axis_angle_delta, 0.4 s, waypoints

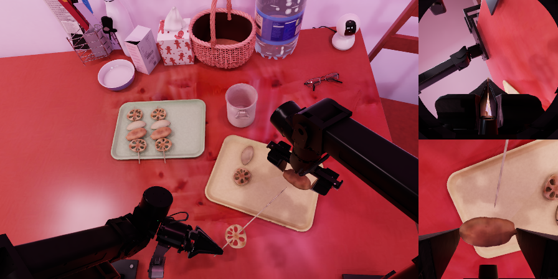R 257 -142 131, -2 -4 -100, 60 80 -5, 73. L 88 42 97, -25 -92 -31, 37 20 -91, 1. Camera 2 -4 778, 48 11 -87, 7 -99 -9

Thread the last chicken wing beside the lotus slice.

right position: -0.3 0.7 0.0; rotation: 0.62 0.64 -0.46 6.6; gripper: 6.9
left position: 0.0 0.0 0.0; rotation: -0.20 -0.96 -0.21 0.1; gripper: 0.0
